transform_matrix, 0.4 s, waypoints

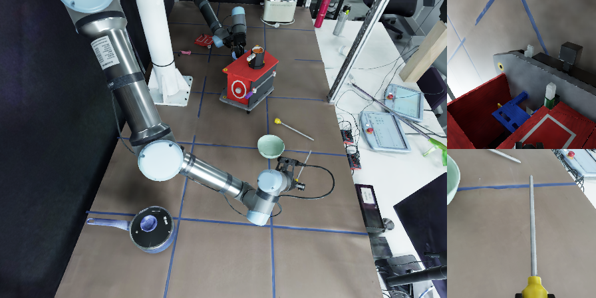R 689 -629 72, 50 39 -78, 85 -41 34, 28. L 430 74 162, 13 -82 -56, 44 55 -71, 16. Camera 404 -1125 1024, -3 57 -82, 100 7 1
right matrix: 0.188 0.846 0.499 0.689 0.826 -0.412 0.385 -0.629 0.532 0.340 -0.776 0.072; gripper: 0.028
left matrix: -0.888 0.441 0.127 0.430 0.156 0.550 -0.821 0.074 -0.432 -0.709 -0.557 0.162; gripper: 0.016

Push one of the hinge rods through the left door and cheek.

right matrix: 0.380 0.766 0.518 0.686 0.690 -0.608 0.393 -0.615 0.615 0.208 -0.760 0.107; gripper: 0.000
left gripper: 0.000
